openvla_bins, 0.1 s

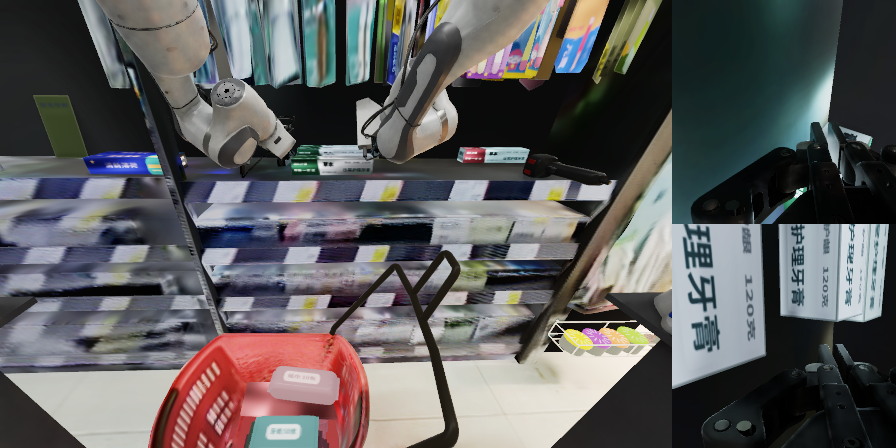R 131 -246 804, -14 20 97, 0 -98 20, 7. L -154 -235 804, 18 8 98, -2 -100 8, 9. Camera 198, 1 -88 -47

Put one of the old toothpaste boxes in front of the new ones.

125 129 127 128 128 128 23 130 128 128 128 127 128 24
